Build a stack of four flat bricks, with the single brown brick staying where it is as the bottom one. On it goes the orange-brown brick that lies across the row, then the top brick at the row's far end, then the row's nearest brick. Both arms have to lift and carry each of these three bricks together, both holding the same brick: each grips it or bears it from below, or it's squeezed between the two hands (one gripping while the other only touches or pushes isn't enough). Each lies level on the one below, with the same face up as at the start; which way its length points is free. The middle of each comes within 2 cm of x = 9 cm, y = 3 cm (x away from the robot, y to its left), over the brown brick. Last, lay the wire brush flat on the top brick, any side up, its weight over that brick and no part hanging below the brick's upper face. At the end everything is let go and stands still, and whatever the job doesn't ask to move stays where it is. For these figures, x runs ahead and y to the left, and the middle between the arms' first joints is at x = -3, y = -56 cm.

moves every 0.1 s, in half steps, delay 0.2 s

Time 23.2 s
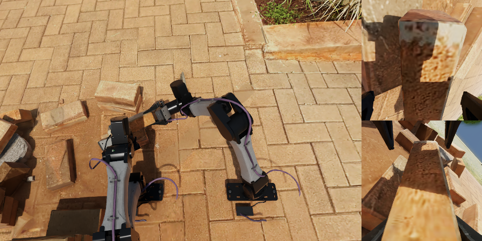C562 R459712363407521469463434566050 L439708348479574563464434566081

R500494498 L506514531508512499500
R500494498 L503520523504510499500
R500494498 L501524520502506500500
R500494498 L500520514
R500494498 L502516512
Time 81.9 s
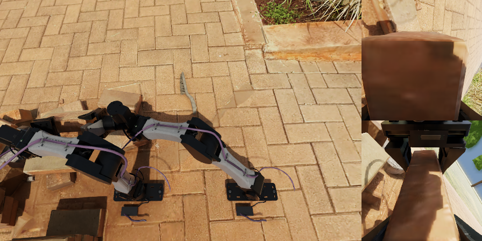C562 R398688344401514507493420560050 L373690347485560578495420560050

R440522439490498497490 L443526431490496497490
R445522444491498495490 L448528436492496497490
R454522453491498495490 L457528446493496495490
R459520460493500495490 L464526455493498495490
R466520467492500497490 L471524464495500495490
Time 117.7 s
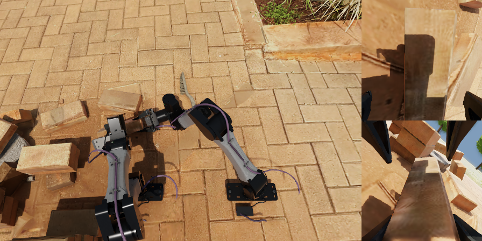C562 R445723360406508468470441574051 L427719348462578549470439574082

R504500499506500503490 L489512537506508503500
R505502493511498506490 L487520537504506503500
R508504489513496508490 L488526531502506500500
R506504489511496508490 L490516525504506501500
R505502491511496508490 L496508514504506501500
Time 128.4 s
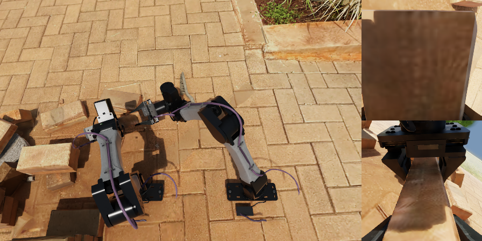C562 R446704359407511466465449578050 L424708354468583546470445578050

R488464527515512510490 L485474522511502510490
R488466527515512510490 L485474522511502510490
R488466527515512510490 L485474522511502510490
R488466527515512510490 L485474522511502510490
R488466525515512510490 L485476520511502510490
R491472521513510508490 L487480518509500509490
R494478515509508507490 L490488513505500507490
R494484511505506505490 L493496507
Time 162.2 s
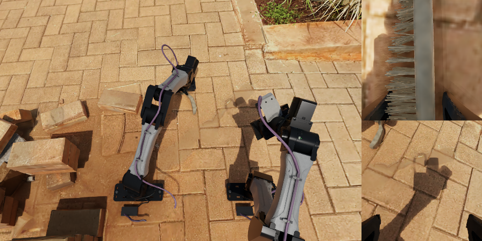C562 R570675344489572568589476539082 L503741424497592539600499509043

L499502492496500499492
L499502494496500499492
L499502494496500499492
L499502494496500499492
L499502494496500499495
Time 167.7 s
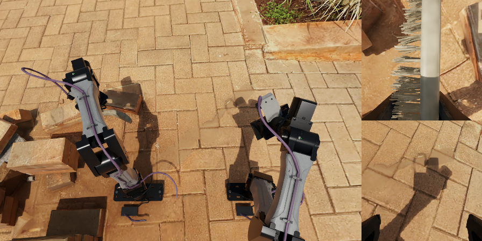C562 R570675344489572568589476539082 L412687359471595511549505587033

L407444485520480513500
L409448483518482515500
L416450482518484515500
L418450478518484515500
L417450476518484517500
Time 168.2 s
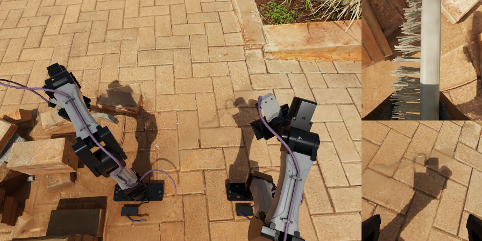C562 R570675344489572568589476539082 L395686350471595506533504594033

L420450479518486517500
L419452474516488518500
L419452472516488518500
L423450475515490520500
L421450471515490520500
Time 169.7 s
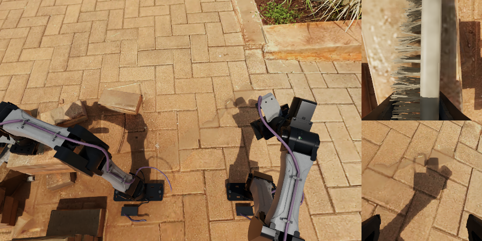C562 R570675344489572568589476539082 L364689321474596500505501600033

L449462501507498525500
L453466503507500525500
L455470504507500525500
L455474504507500525500
L459478504505500523500
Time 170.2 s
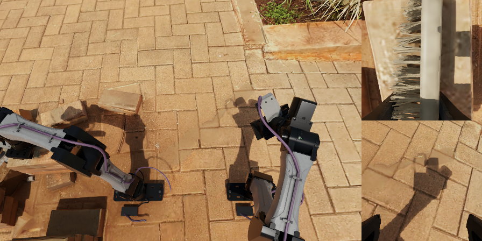C562 R570675344489572568589476539082 L362690319473596501504500600033

L457482504505500523500
L457480506505498523500
L459476506505498523500
L459476506505498523500
L459476506505498523500
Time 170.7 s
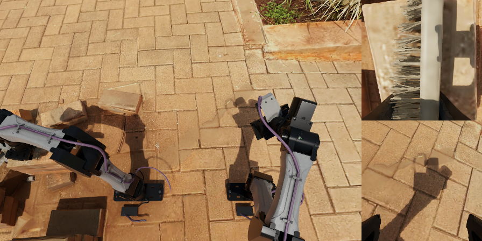C562 R570675344489572568589476539082 L361691319473596501504500600033

L459476506505498525500
L459476506505498523500
L459476506505498523500
L459476506505498523500
L459476506505498523500
L459476506505498523531
L459476506505498523531
L460476509505500523519
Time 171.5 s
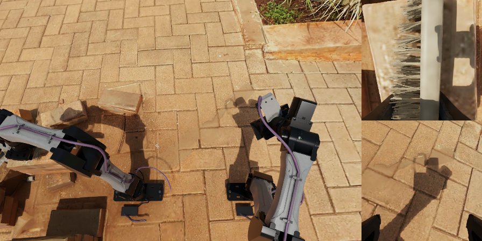C562 R570675344489572568589476539082 L361691318472596500504501600045

L461478521507502521500
L461478521507502521500
L463478521507502521500
L471450520509502523500
L481424522509504523500
L485410520509504523500
L496404516507502519500
L515406508505500519500
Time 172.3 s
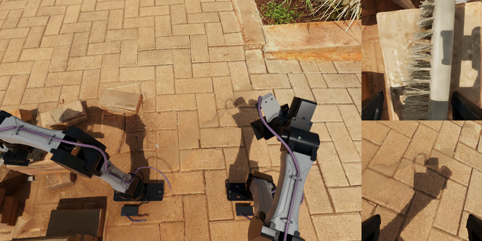C562 R570675344489572568589476539082 L359685318467594502503499600063

L530408504503500519500
L536400503501500522500
L536382499502498529500
L527394494502496529500
L518420490503496523500
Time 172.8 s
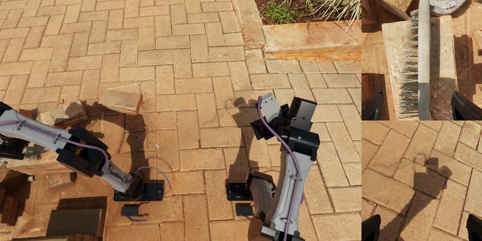C562 R570675344489572568589476539082 L362676320463593503506499600063

L512448490502496516500
L505458493502496514500
L503458494502496514500
L503458494502496514500
L503460496502496514500
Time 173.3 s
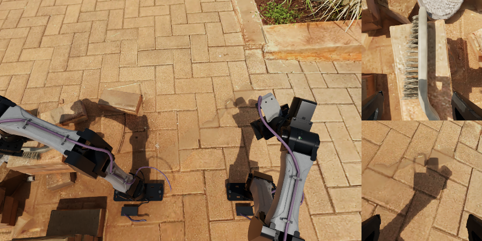C562 R570675344489572568589476539082 L364671319459591502505500600063

L502466498503498510500
L502480500501500506500
L498496500
L500506502
L500508502
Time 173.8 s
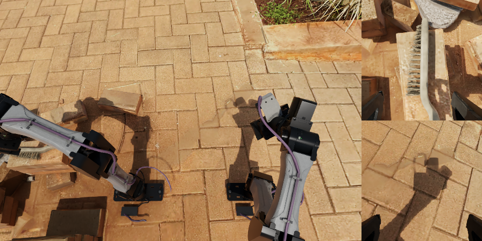C562 R570675344489572568589476539082 L364665319453588503504499600063

L500508502
L498508500
L498508500
L500508500
L500508500
L500508500
L498506502
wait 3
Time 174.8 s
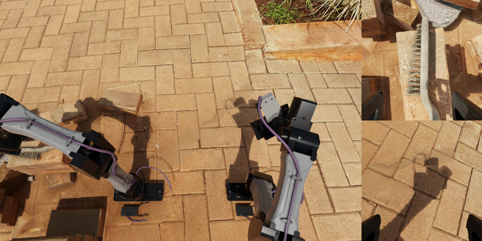C562 R570675344489572568589476539082 L364666319454589503504499600063

hold
hold
hold
hold
hold
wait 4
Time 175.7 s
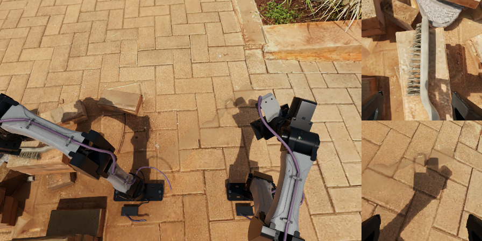C562 R570675344489572568589476539082 L364666319454589503504499600063

hold
hold
hold
hold
hold
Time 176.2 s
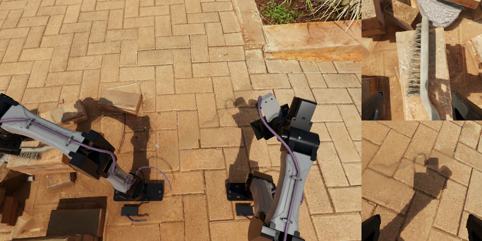C562 R570675344489572568589476539082 L364666319454589503504499600063

done
